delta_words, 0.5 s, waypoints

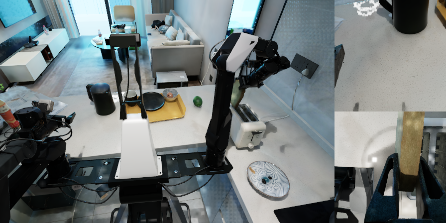R 375 461 709, -14 85 50, 99 8 15, 14. L -461 495 560, -5 24 97, 99 11 2, 101. Camera 777, 0 65 76, 100 -1 0

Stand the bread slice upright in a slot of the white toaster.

R right 21 up 6 near 8 tipaway 1 ccw 1 tipright 4 close 14 L right 0 tipaway 0
